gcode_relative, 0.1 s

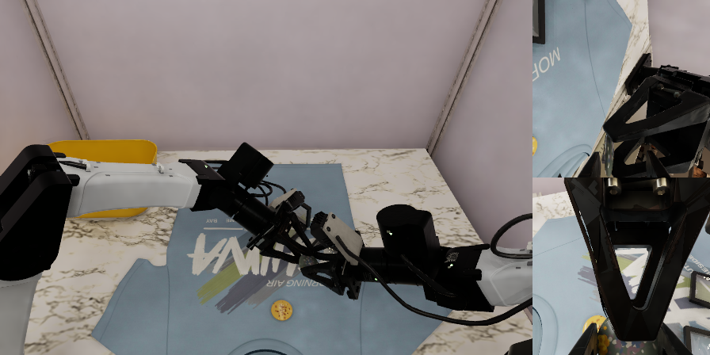R 204 -89 134, 36 82 -43, 92 -40 0, 42. L 218 -70 146, -36 -79 -50, -19 -46 87, 35. Camera -156 3 642, 77 -1 -64, -1 -100 1

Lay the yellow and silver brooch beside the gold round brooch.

T1 G91 G1 X0.0 Y0.0 Z0.0 A0.0 B0.0 C0.0 S36.7
T2 G91 G1 X0.0 Y0.1 Z-0.4 A0.0 B0.0 C0.0 S36.2
